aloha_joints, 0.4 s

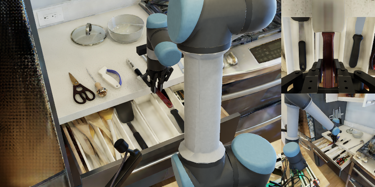R joints -194 -73 120 -135 -90 -14, 499 13 63, -4 0 -100, 1 -100 0, 18. Camera -374 508 982, 65 -32 -69, -44 -90 0
[-3.384, -1.280, 2.097, -2.353, -1.579, -0.252, 0.21]

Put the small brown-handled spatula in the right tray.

[-3.430, -1.391, 2.281, -2.393, -1.587, -0.265, 0.00]
